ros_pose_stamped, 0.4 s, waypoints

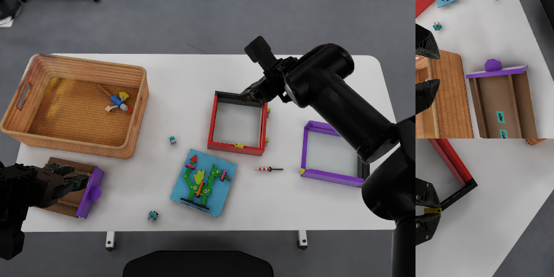R 637 -125 64, 34 36 -87, 72 -69 -1, 8. L 347 297 161, 47 -16 -87, 34 94 0, 31. Camera 146 -6 872, 39 -1 -92, 2 -100 2
right_pose: {position: {x: 0.6375, y: -0.1249, z: 0.0643}, orientation: {x: -0.890, y: -0.376, z: -0.234, w: 0.106}}
right_gripper: {position: 0.0081}
left_pose: {position: {x: 0.3470, y: 0.2972, z: 0.1611}, orientation: {x: 0.165, y: 0.952, z: -0.042, w: 0.253}}
left_gripper: {position: 0.0313}

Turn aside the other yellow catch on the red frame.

right_pose: {position: {x: 0.6389, y: -0.1269, z: 0.0645}, orientation: {x: -0.877, y: -0.403, z: -0.235, w: 0.112}}
right_gripper: {position: 0.0000}
left_pose: {position: {x: 0.3470, y: 0.2970, z: 0.1610}, orientation: {x: 0.165, y: 0.952, z: -0.042, w: 0.253}}
left_gripper: {position: 0.0307}
